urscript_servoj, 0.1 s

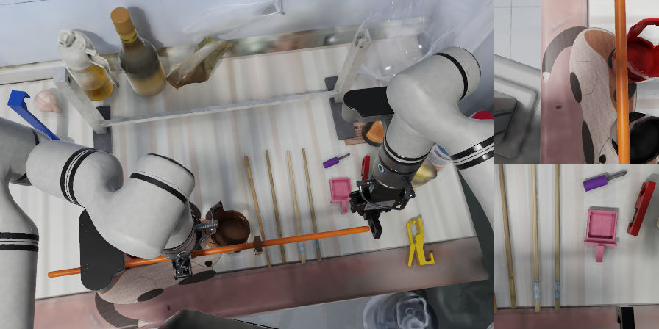R joints 88 77 -128 -53 -83 -112 205, 333 -166 163, -20 -7 -98, 34 -94 -1, 10. L joints -81 -76 110 112 74 113 -31, 198 123 177, -5 4 -100, 94 35 -3, 10. Camera 137 6 892, 31 7 -95, 21 -98 0
servoj([1.5295, 1.3412, -2.2348, -0.9304, -1.4570, -1.9574, 3.5792]) # right
rq_move(216) # right
servoj([-1.4059, -1.3309, 1.9255, 1.9593, 1.2906, 1.9706, -0.5415]) # left
rq_move(216) # left

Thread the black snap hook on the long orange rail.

servoj([1.5589, 1.3745, -2.2302, -0.9532, -1.4436, -1.9516, 3.6382]) # right
rq_move(255) # right
rq_move(255) # left
